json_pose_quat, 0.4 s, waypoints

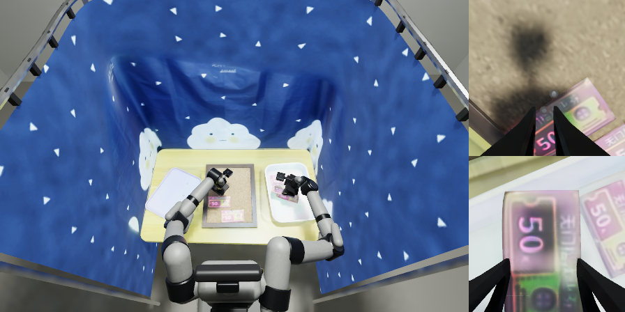R 502 -303 87, 13 40 -91, 95 -32 0, 59. L 515 56 58, 13 -10 -99, -62 -79 -1, 16. Camera -112 -25 1343, 56 0 -83, -2 -100 -1
{"right": {"position": [0.502, -0.303, 0.087], "rotation": [0.126, -0.793, -0.569, -0.175], "gripper": 0.059}, "left": {"position": [0.515, 0.056, 0.058], "rotation": [0.024, 0.942, -0.324, 0.079], "gripper": 0.016}}

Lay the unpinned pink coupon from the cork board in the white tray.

{"right": {"position": [0.506, -0.336, 0.056], "rotation": [0.122, -0.802, -0.556, -0.179], "gripper": 0.055}, "left": {"position": [0.512, 0.051, 0.052], "rotation": [0.022, 0.957, -0.280, 0.075], "gripper": 0.017}}
